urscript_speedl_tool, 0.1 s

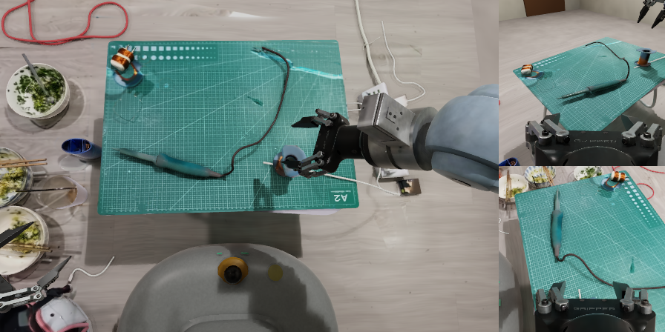R 112 520 112, -49 86 15, 29 0 96, 71. L -313 545 -62, 57 50 65, 75 0 -66, 90. Camera 989, 7 99 13, 100 -7 0

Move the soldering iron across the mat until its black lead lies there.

speedl(in_tool([-0.080, 0.062, -0.116, -0.03, 0.00, 0.11]), a=5) # right
rq_move(78) # right
speedl(in_tool([0.000, 0.000, 0.000, 0.00, 0.00, 0.00]), a=5) # left
rq_move(34) # left
